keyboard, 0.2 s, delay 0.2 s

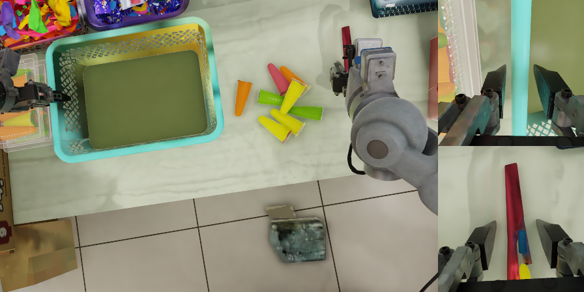R 151 859 245, -1 83 56, 100 -1 3, 43. L -397 807 177, 30 94 15, 94 -32 13, 27. Camera 1090, -11 99 10, 99 11 0

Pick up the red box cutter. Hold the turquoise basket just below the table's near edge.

R> x6 L> x4
